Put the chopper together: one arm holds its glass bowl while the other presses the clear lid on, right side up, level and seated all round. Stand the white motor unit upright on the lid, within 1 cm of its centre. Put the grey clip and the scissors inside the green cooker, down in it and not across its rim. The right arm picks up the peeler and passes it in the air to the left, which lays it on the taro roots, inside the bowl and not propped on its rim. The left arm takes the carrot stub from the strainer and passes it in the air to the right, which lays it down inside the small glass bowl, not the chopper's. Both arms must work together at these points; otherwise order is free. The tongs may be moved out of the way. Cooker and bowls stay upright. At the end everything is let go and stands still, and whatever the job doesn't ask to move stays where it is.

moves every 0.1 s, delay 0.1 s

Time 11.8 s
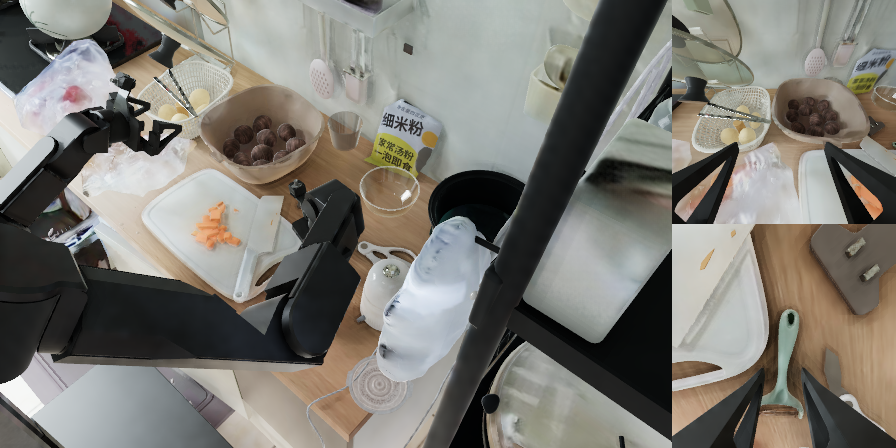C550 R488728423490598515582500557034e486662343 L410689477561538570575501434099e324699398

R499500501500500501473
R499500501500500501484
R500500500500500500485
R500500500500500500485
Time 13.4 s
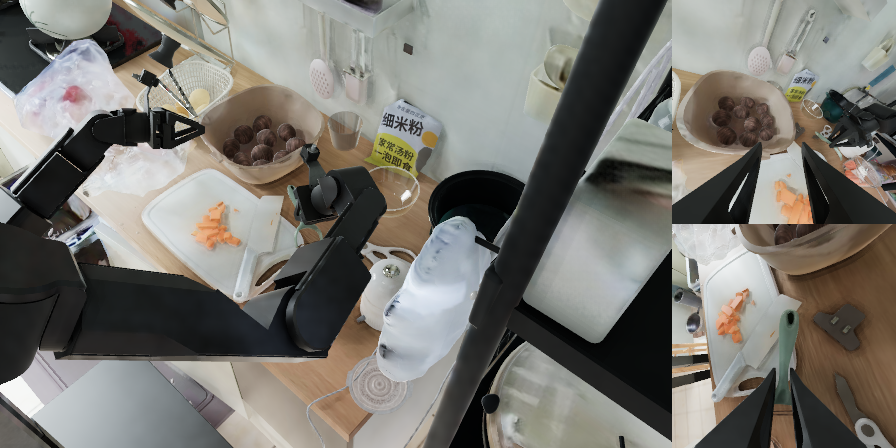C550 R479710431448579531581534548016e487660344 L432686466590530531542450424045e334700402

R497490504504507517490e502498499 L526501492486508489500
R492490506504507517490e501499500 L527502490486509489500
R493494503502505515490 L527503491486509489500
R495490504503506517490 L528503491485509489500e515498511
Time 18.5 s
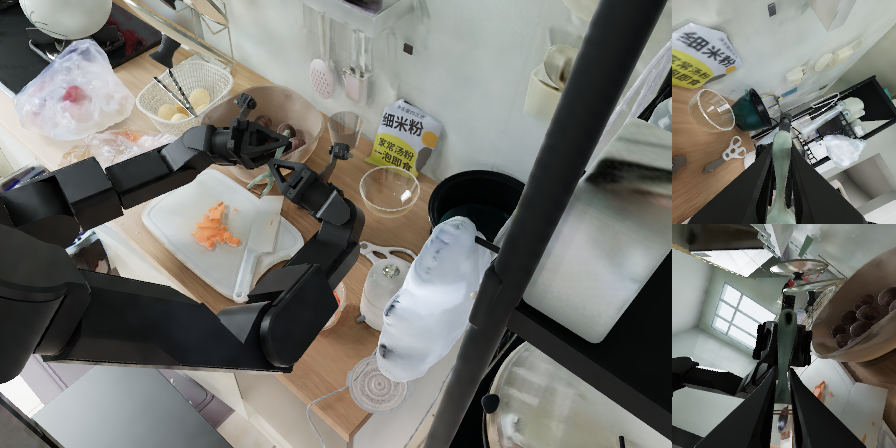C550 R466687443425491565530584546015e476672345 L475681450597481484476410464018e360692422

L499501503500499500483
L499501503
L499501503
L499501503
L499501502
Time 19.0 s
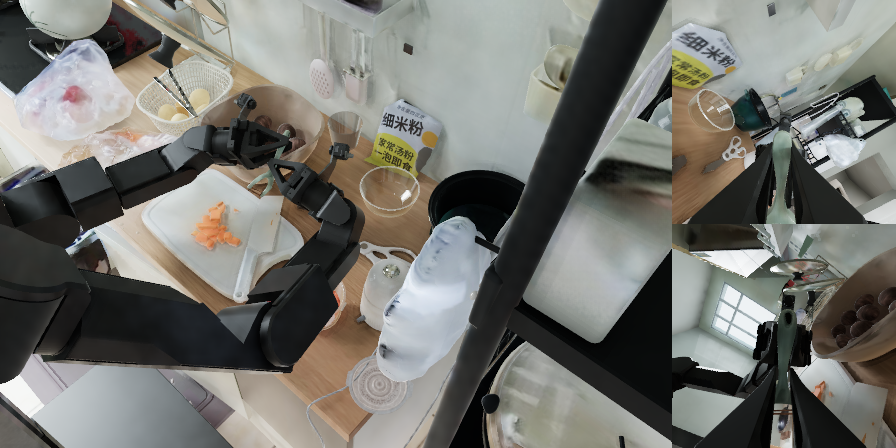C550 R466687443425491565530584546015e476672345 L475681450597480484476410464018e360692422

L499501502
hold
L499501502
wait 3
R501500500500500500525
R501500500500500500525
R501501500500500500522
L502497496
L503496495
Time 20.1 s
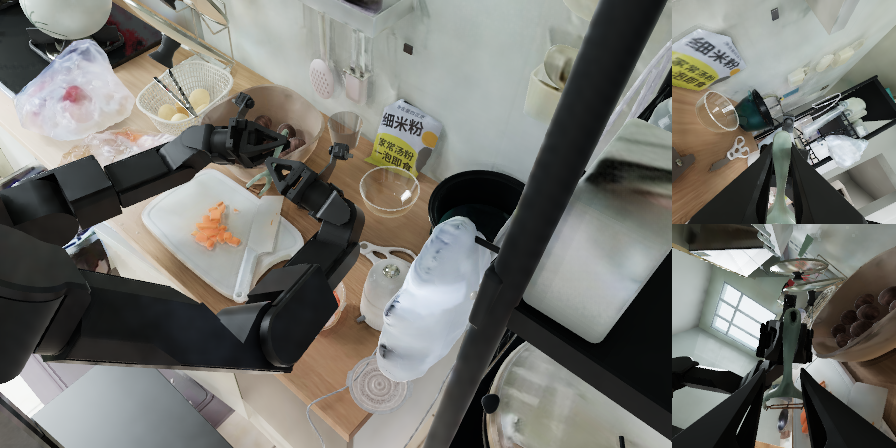C550 R466687443425491565530584546039e476672345 L474682452597482484477410463018e360691423

L503496495
L502497496
R511500491500501499500 L488500500501501500490
R522502483499501498500 L473504503
R523503482 L472504506501499501490
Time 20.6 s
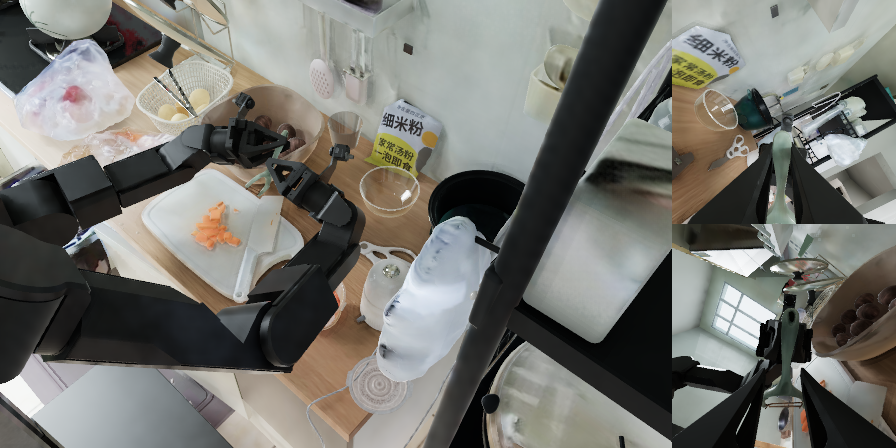C550 R467687442424491565529584546039e477672344 L473682451597481483476410464018e358692423

R526509487494504492540 L474509517506498509490
R522513493490505487540 L481505521511500514490
R516510497490505484539e513491484 L487495523514501515490
R511504502491504483519 L494492524515501515490
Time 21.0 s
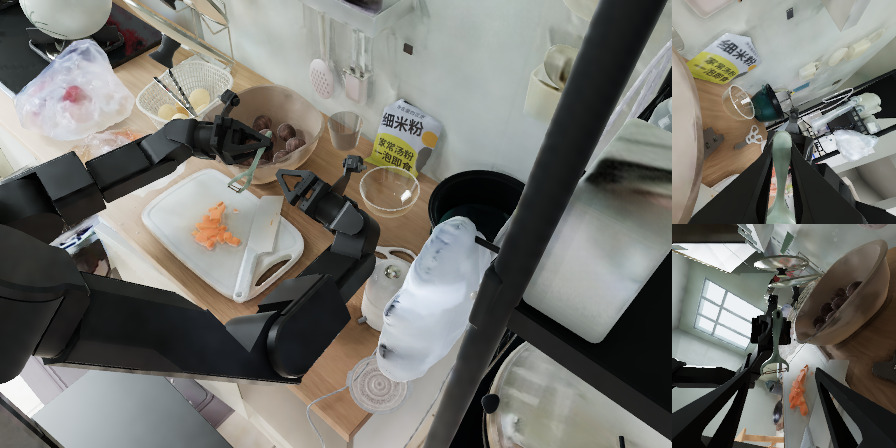C550 R474694438428507569541585534079e480670340 L465687457599497483490410459018e351692426

R508498506493503484508 L499490518515502514490
R506498507493502483500 L500494517514502515490
R507500506492503482500 L498498518514501516490
R506502506491503483500 L498498520514501516490
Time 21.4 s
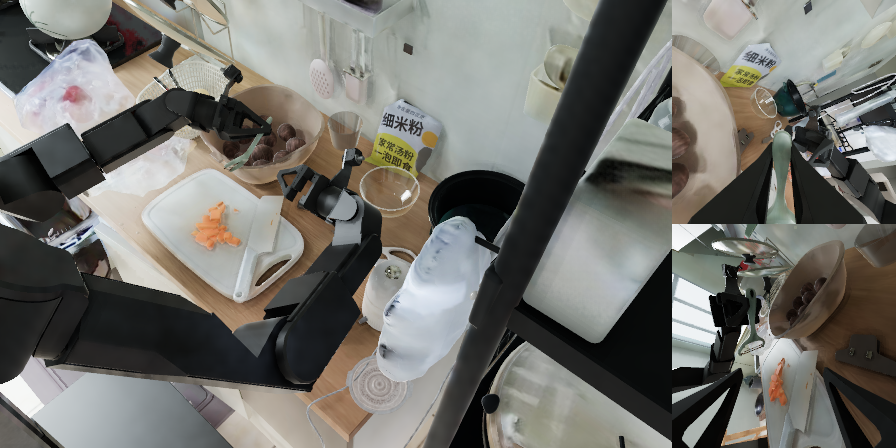C550 R477700441438536570563576516092e484667337 L464687466595526484512419442018e350685438

R504501505492502483500 L498499519514502516490
R504501507492502483500 L498501520514502516490
R505500507492502483500 L498506521513501516490
R506501507492503483500 L497512522512500517490
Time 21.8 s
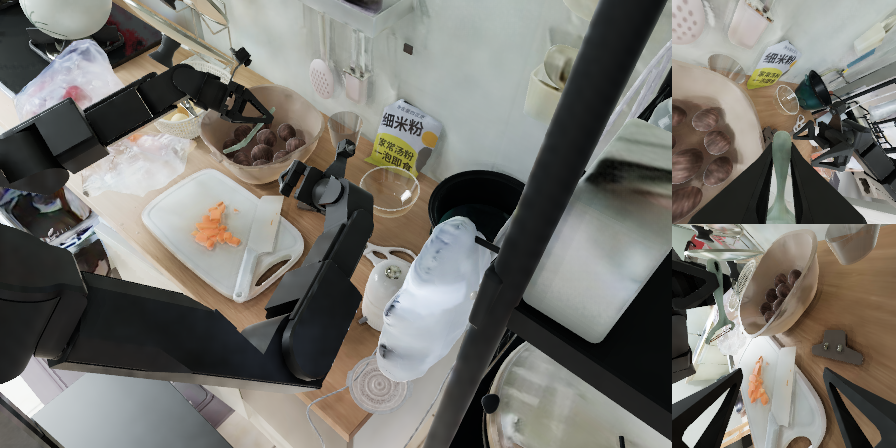C550 R479704443450556566577564503092e486664337 L465686473588545488525433430018e352678446

R505501506492503483500e502495507 L496519523512500518490
R504502506491502483500 L495522524512500519490
R501502509492502485500 L494524525511500519490
R497501514492501484500 L495525525512500518490
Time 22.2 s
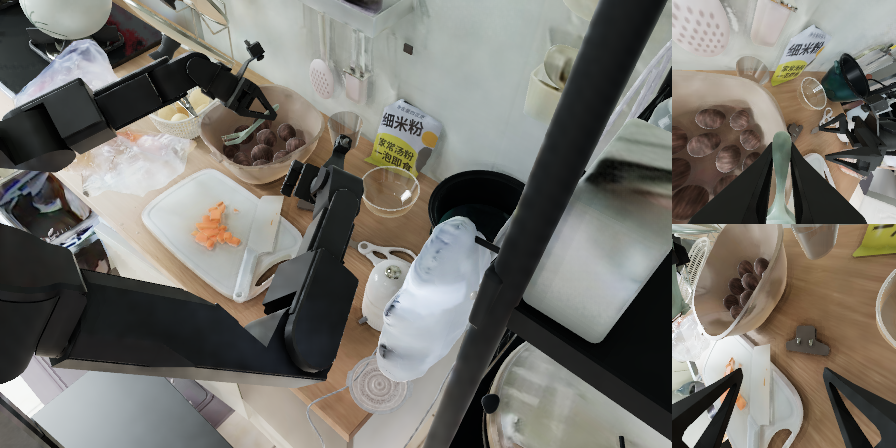C550 R484709444471576558589544488092e487662339 L465691480576565496537453420018e356671453

R495501515492501485500 L494527526512499519490
R496501513492501485500 L493528525511499519490
R499502512491502484500 L495526524511500519490
R499503512491502484500 L496525522511500519490
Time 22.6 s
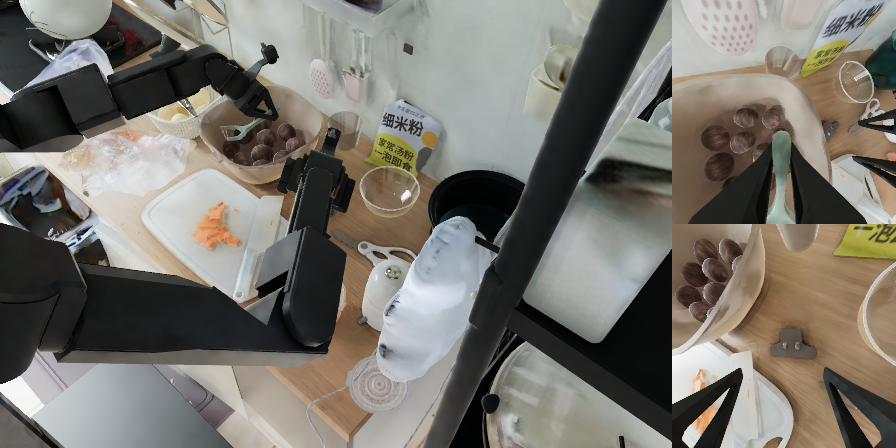C550 R486714447495589545596518477092e486660348 L463700491555582511547480414018e363663458

R496501512493500488500 L499527514508500514490e521490500
R498501509495500492500 L503527504504501509490
R505502504497502493500 L502527499502501507490
R506501502497502494500 L499524502503500507490
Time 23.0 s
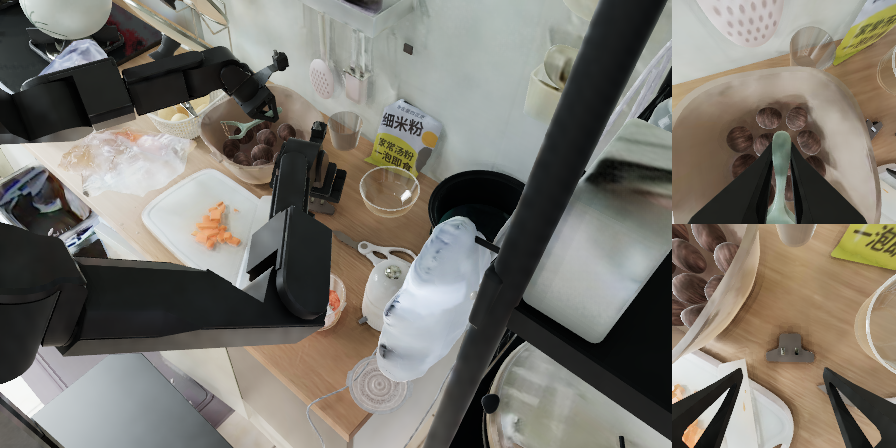C550 R484715450505592539597505475092e484659354 L462707496545588518548494413018e368659459

R502499503498500497500 L500513502502500504490
R500496505 L503509499
R502495504 L503509497
R503496503 L502511495
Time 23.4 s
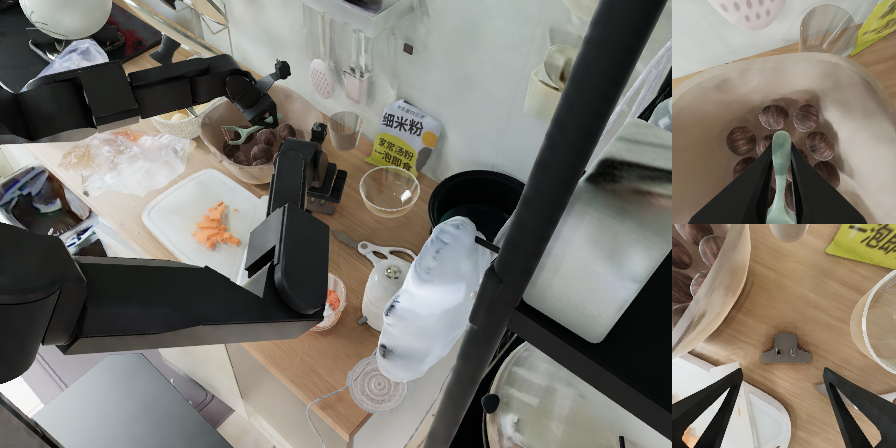C550 R485716450509593536597501474092e483658356 L462712498541589520549497413018e370659458

R502496502 L502512495
R501497502 L502513495
R500498501 L501515494
L500512495
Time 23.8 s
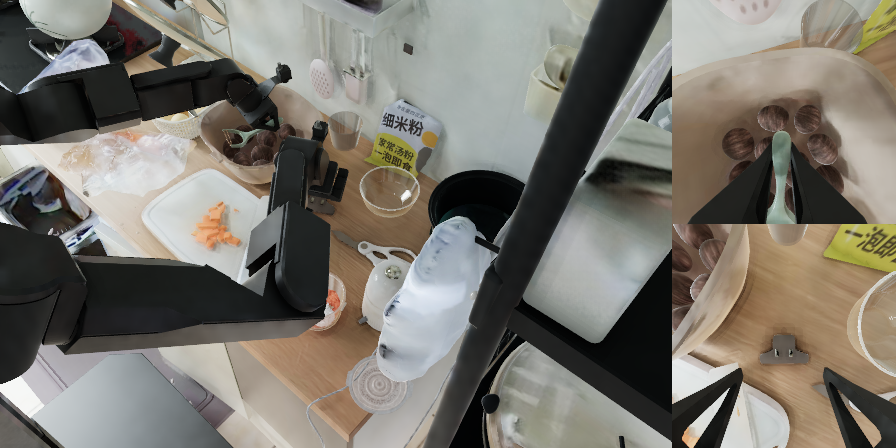C550 R486715450509593536597501474092e483658356 L462714498542589520549497413018e371659458

L500509495
L501507495
L501507494
L501506494
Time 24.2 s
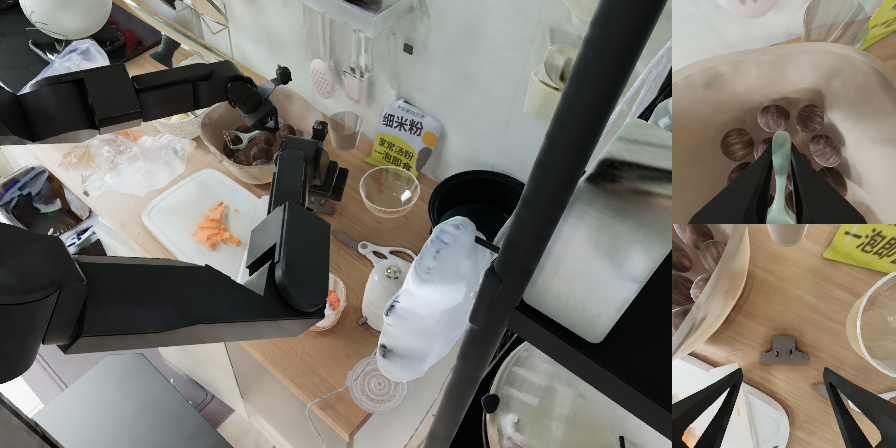C550 R486715450509593536597501474092e484658356 L462716498541589520550497413018e371659458

L502506494
L502504495
L500503498
L499502500
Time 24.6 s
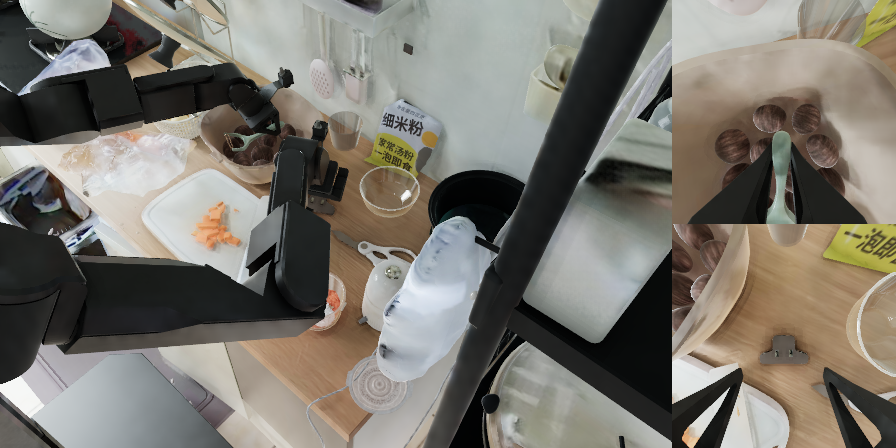C550 R486715450509593536597501474092e484658356 L463716497541589520549498413018e372659457

L498502500
hold
hold
hold
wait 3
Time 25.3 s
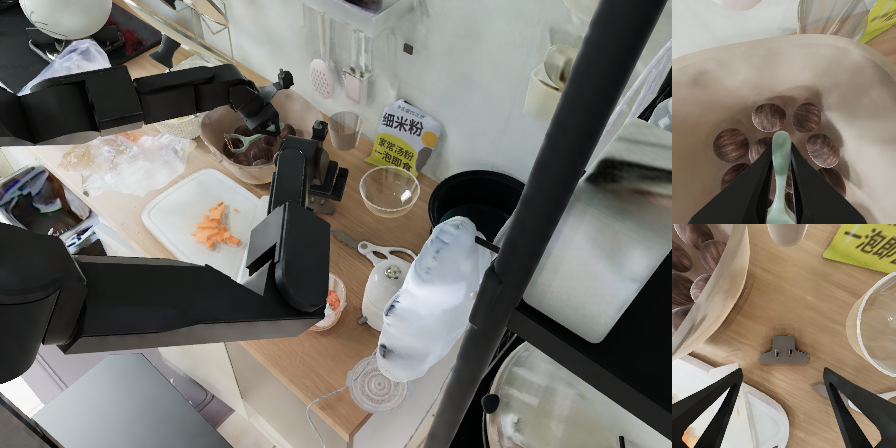C550 R486715450509593536597500474092e484658356 L462717497540589520549498413018e372659457

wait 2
L500500501500500500524
L499500501500500501524
L500499501500500500521
L500499501
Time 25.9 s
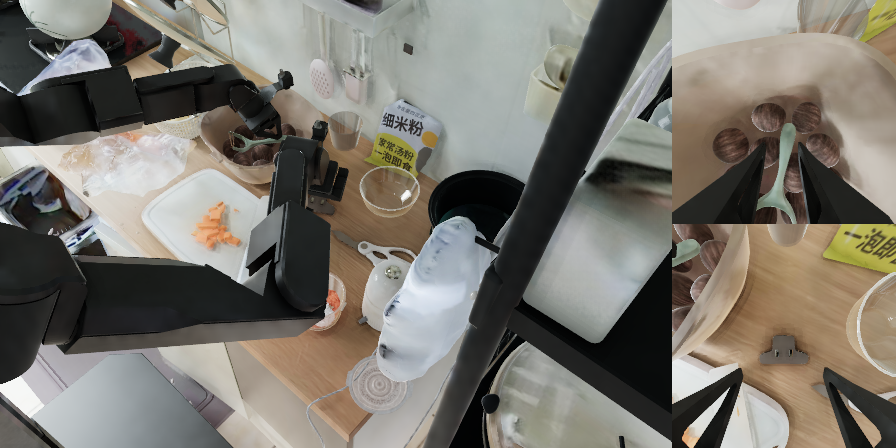C550 R486715450509593536597500474092e484658356 L462717497540589520548498413039e372659457

L500499501
hold
hold
R500501500502500499500 L497484499
R500503501505500498500 L494470498
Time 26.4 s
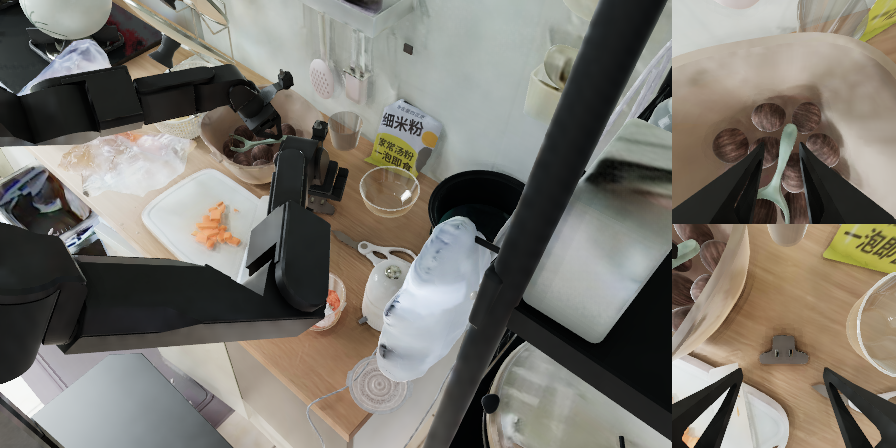C550 R486715451510593537597500474092e483658356 L462717496539590520549498413040e372659457

R498504499504500499500 L497468499502502498500
R498508496503500500500 L486471505504505500500
R500511494503500500500 L474475507505507504500
R502511492502501500500 L474478509506506504500
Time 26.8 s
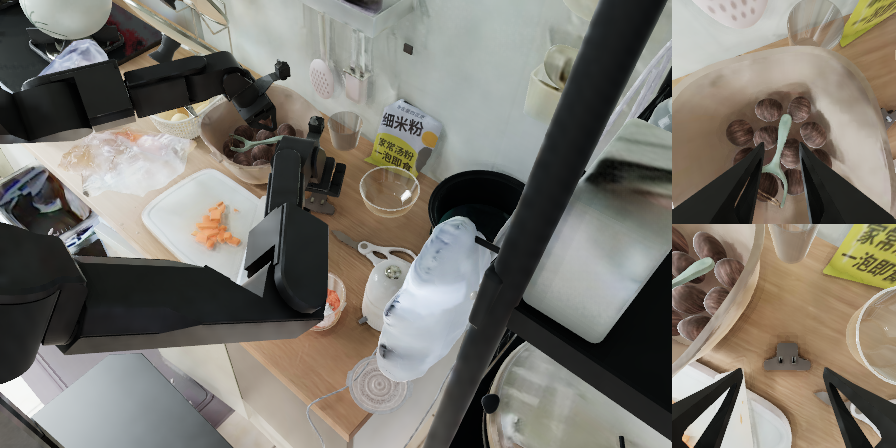C550 R485714453511590543597500476092e483659356 L459707495538591519544501410040e367659459

R504510492504501499500 L471488509508509506460
R503510494506501499500 L469495505509513508460
R502513492506501499500 L461497510510514509474
R503513492506501499500 L457498514510513510495
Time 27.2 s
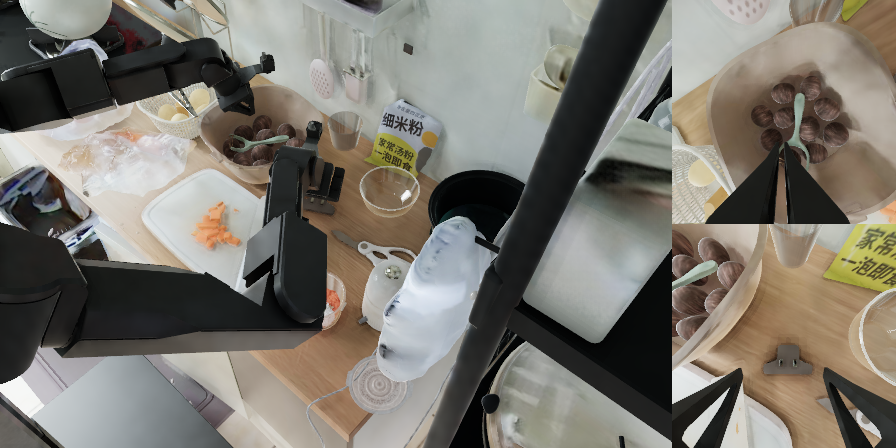C550 R485715453513586550597499476092e483661353 L448703497533592523529513405003e357656464

R503514492505501500500 L460498516511513510500
R505515493505501500500 L465497514510514510500
R505518493503502500500 L467496517510514510500
R505522491 L468492523511513510500
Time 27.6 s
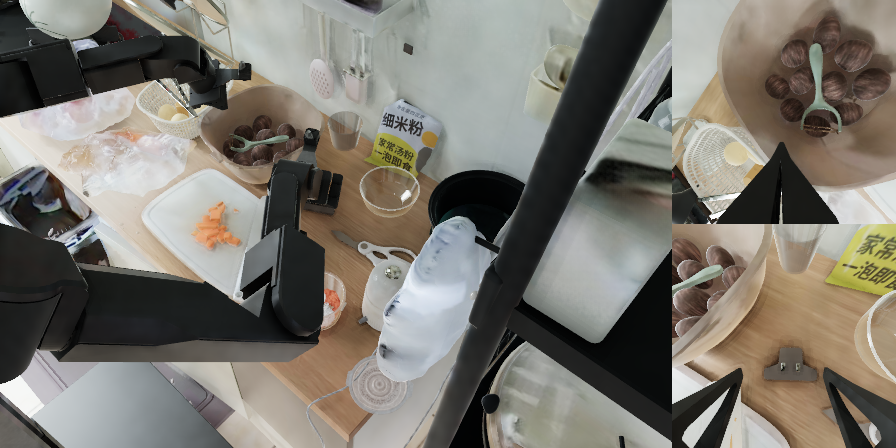C550 R484718454513581558597500477092e482664350 L433704502524593529507528404000e346651468

R507524491 L469489527511513509500
R505524493499502500500 L471489528511513509500
R504522493 L471492530510512510500
R499520494 L471494533510512510500
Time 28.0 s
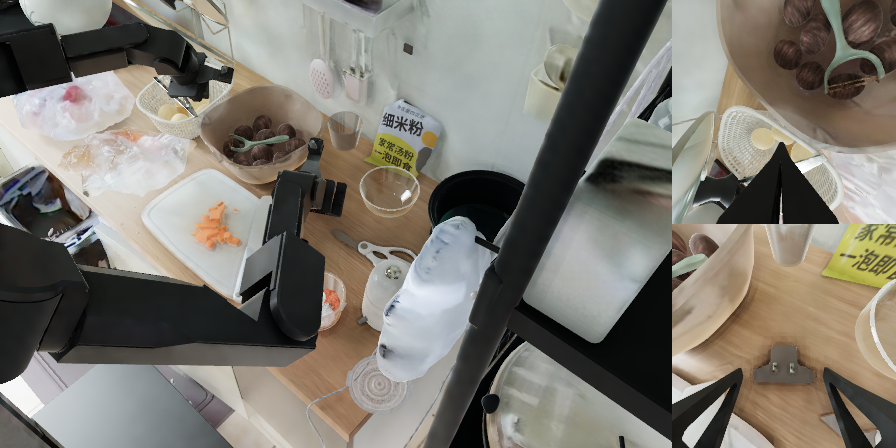C550 R487723452515580558597499476092e481665349 L423702510519591537482540410000e340644472

R497518496 L470494536510511510500
R497517497 L467496535509509510500
R497515496 L475497525506504506500
R498513495 L486505520503501503500
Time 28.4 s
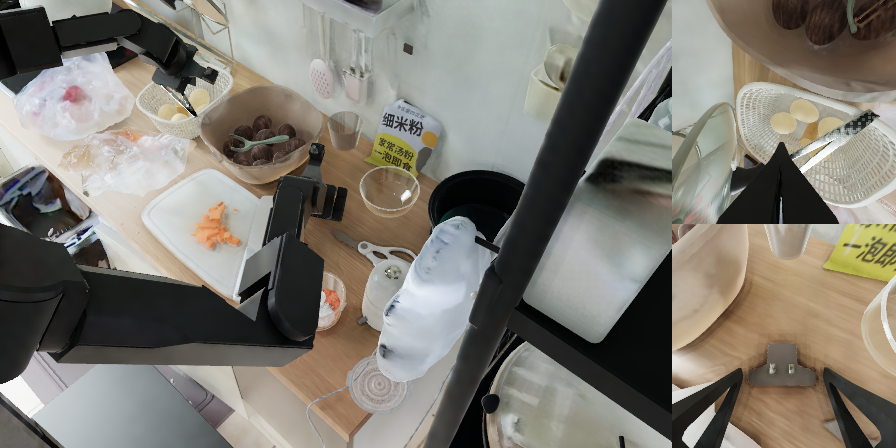C550 R487726452515580558597499475092e480666350 L414701520516588545461547421000e337637474

R498511495 L494511517502501502500
R497510495 L494513517502500503500
R497510495 L500511512
R497510496 L506505504
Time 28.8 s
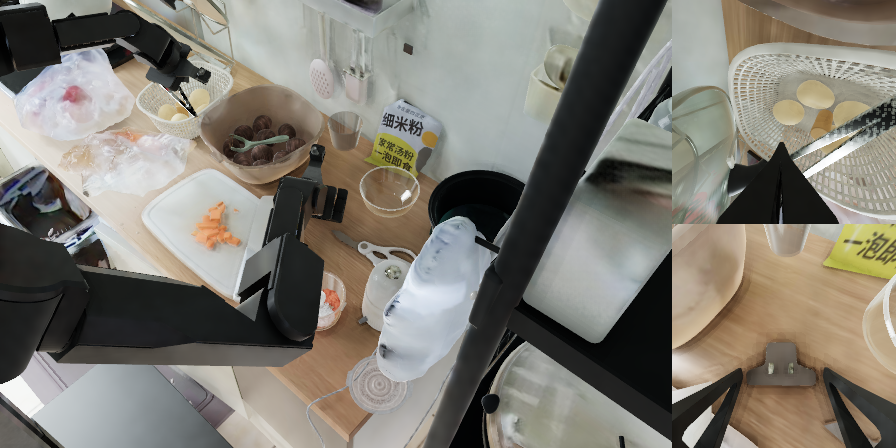C550 R487726452515580558597499475092e480666350 L409705527514587547458549423000e337636474

R498508497 L507504503
R499503499 L506504504
L505506505
L505505504
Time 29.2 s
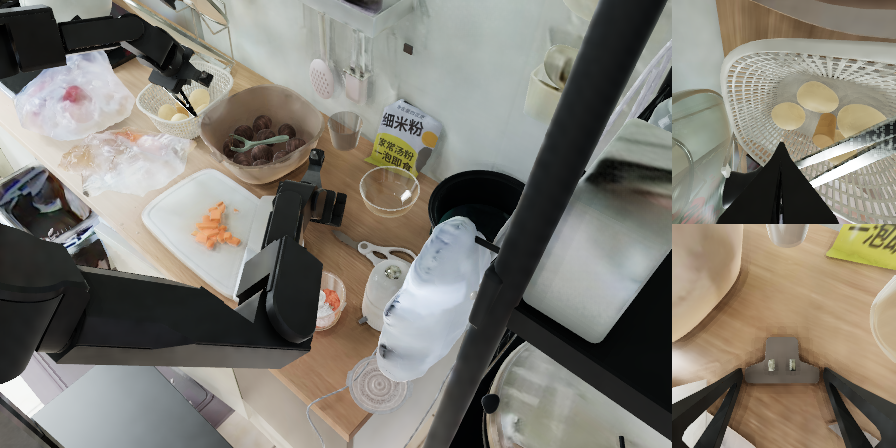C550 R486728451515581557597500475092e480667350 L410708528514587547458548423000e340636474

L505505504
L506504505
L506503503
L506500502
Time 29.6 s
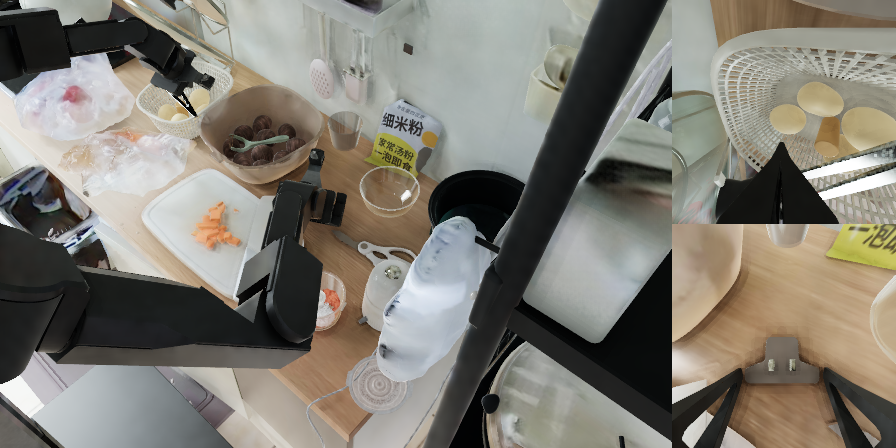C550 R486728451515581557597500475092e480667350 L410710529514587547458548423000e342637474

L505498501
L505498501
L505497501
L505497501
L505498500
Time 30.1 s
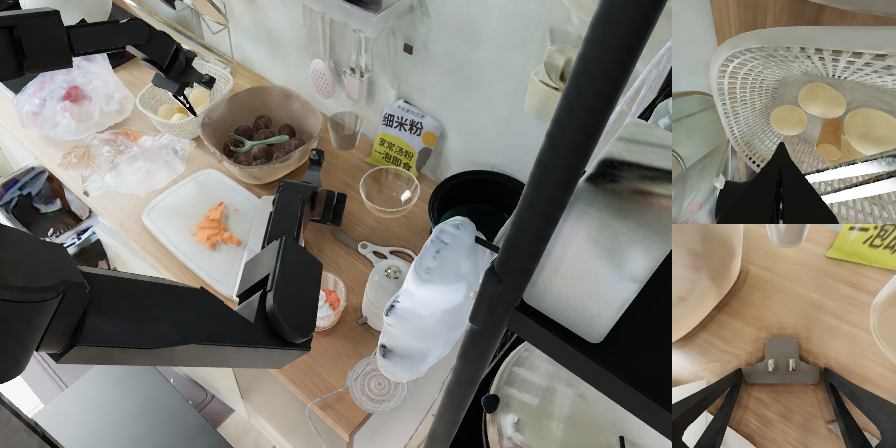C550 R486728451515581557597500475092e480667350 L411710530514587547458548423000e343637474

L503500500
L500500500
hold
hold
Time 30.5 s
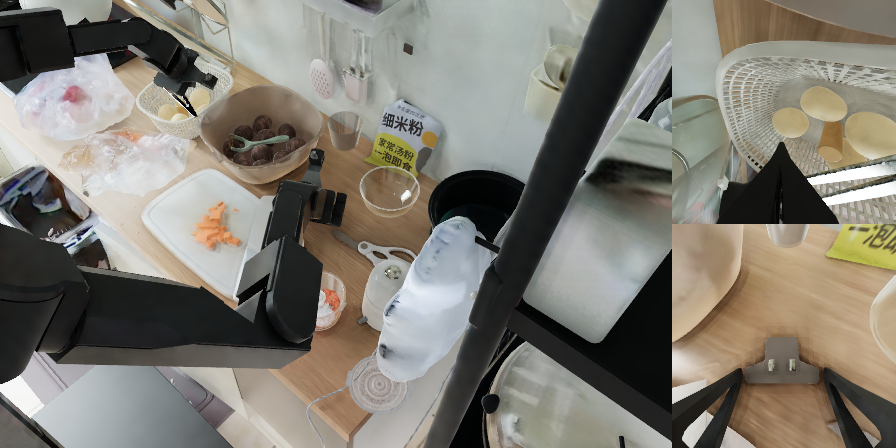C550 R486728451515581557597500475092e480667350 L412710529514587547458548423000e343637474

hold
R499501499500500500468
R499501499500500500468
R501501499500500500480
R502501498500500500481
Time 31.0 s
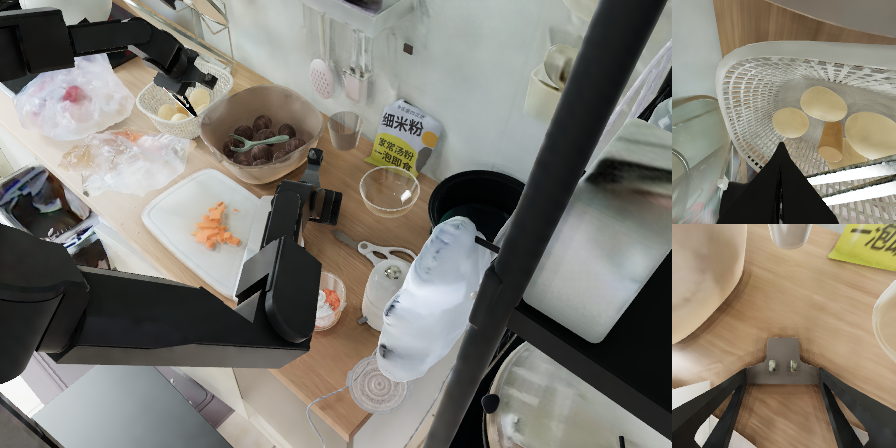C550 R486728452515580558597500475079e479667350 L412710529514587547458548423000e343637474

R502501498500500500481
R505486497499501500490 L493500494
R507472496 L486500488
R507469499 L487502486
R519463498503503499490 L483504489
